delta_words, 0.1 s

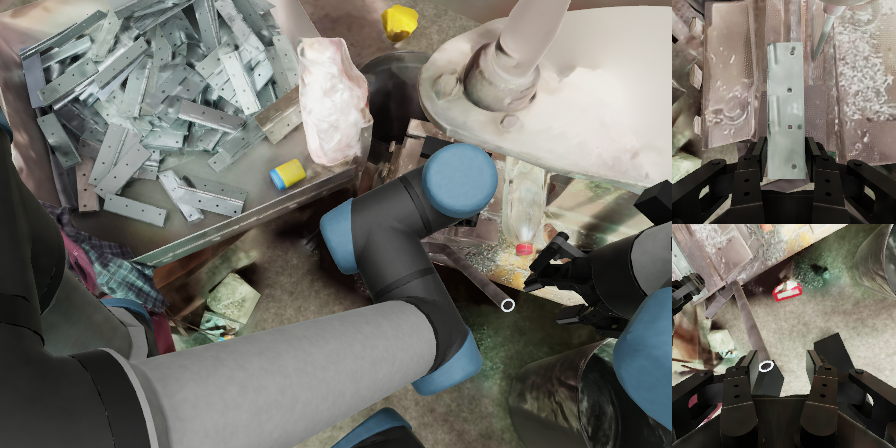R 256 511 109, -18 98 5, 70 16 -70, 43. L 154 669 288, 9 96 28, 95 0 -32, 32. Camera 759, 0 93 37, 100 0 0

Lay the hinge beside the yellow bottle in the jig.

R right 0 tipaway 0 close 1 L left 2 up 1 near 3 tipaway 0 open 11
